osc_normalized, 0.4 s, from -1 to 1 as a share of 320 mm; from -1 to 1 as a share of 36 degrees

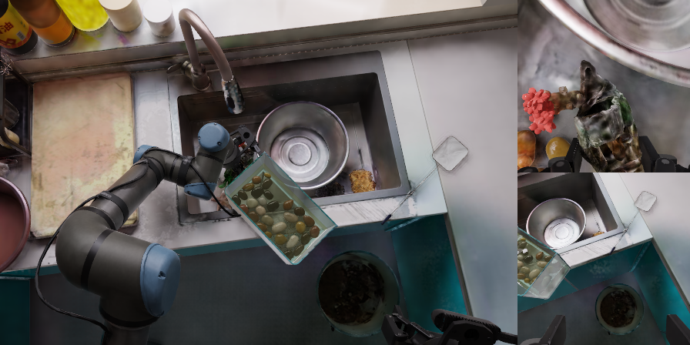R 377 -367 414, 48 0 -88, -1 -100 0, 88. L 716 61 -155, 6 -18 -98, -69 -72 9, 56. Camera 362 -83 1216, 24 5 -97, 21 -98 0

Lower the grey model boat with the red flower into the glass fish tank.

[0.000, 0.000, 0.000, 0.000, 0.000, 0.000, -1.00, -0.008, 0.018, 0.041, 0.000, -0.002, 0.027, 0.65]
